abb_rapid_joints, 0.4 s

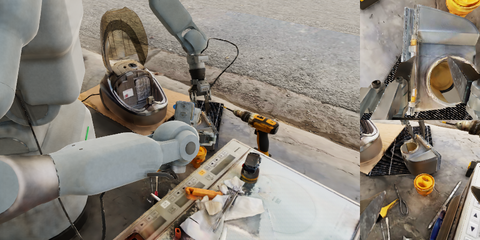R joints -66 35 6 107 25 -14 -40, 382 -106 277, 31 77 -56, 92 -38 -1, 100. L joints -17 -46 96 -75 -50 7 32, 483 172 154, 7 -43 -90, -99 -13 -1, 38. Camera 219 -792 828, 14 80 -58, 99 -17 1
T_ROB_R: MoveAbsJ [-65.8,35.0,5.8,107.1,25.4,-13.7,-40.4], vmax, fine, tool0;
T_ROB_R: g_MoveTo 100.2;
T_ROB_L: MoveAbsJ [-16.6,-45.9,96.0,-75.5,-49.7,6.5,32.2], vmax, fine, tool0;
T_ROB_L: g_MoveTo 38.3;

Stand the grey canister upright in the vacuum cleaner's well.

T_ROB_R: g_MoveTo 101.1;
T_ROB_L: MoveAbsJ [-16.5,-47.9,96.1,-70.8,-49.3,4.1,35.3], vmax, fine, tool0;
T_ROB_L: g_MoveTo 43.4;
